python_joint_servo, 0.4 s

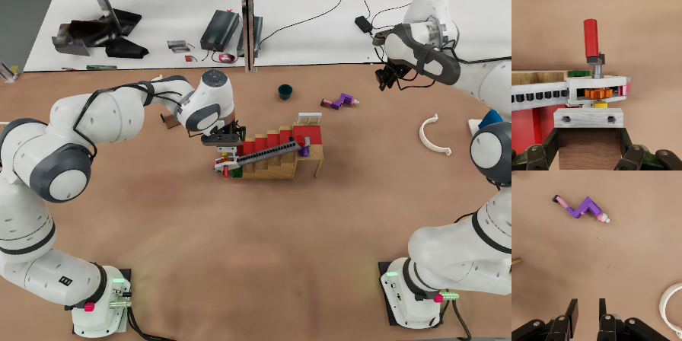R joints -24 16 30 -100 -7 113 -11, 621 -480 286, 0 1 -100, 35 -94 -1, 27. L joints -25 25 -21 -106 13 129 131, 471 90 164, 1 0 -100, 2 100 0, 68. Camera -157 -10 1206, 44 0 -90, -2 -100 -1
right.servo_j([-0.411, 0.276, 0.522, -1.751, -0.127, 1.969, -0.199])
right.gripper.move(0.027)
left.servo_j([-0.433, 0.432, -0.369, -1.850, 0.222, 2.246, 2.280])
left.gripper.move(0.068)

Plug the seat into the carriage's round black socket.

right.gripper.move(0.026)
left.servo_j([-0.434, 0.446, -0.370, -1.839, 0.222, 2.246, 2.280])
left.gripper.move(0.028)
